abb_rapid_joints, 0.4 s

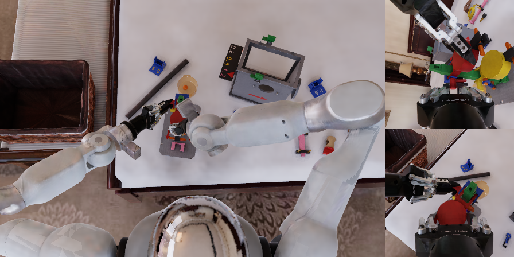R joints 44 65 -91 119 136 -13 49, 428 42 201, 41 28 -87, 58 -82 1, 64. L joints 22 -23 47 -111 17 0 -8, 491 74 203, 65 -70 -30, -38 4 -92, 15. Camera 51 11 1278, 31 -1 -95, 0 -100 1
T_ROB_R: MoveAbsJ [43.8,65.4,-91.3,118.8,136.0,-12.7,48.5], vmax, fine, tool0;
T_ROB_R: g_MoveTo 63.8;
T_ROB_L: MoveAbsJ [22.5,-22.9,46.7,-111.5,17.4,0.1,-8.0], vmax, fine, tool0;
T_ROB_L: g_MoveTo 14.7;

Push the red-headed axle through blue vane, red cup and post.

T_ROB_R: g_MoveTo 22.6;
T_ROB_L: MoveAbsJ [28.2,-27.1,49.2,-104.3,33.5,2.9,-28.4], vmax, fine, tool0;
T_ROB_L: g_MoveTo 0.0;
